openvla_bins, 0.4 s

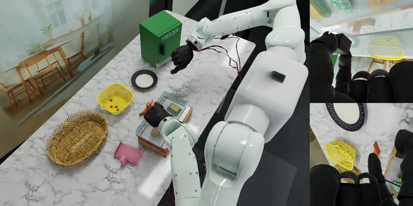R 108 -172 1241, -6 60 79, 85 -39 36, 41, tips -3 -117 202, -3 -169 193, -9 -130 105, 7 -131 92, 23 -123 99. L 33 44 1061, 32 0 95, -86 -41 29, 19, tips -18 130 205, -28 162 189, -21 130 100, -12 126 86, 11 123 92. Camera 1079, 0 -57 -82

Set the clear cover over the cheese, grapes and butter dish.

128 128 128 128 128 128 121 128 128 128 128 128 128 128 128 128 128 128 128 128 128 128 138 120 136 128 128 128 0 128 128 128 128 128 128 128 128 128 128 128 128 128 128 128
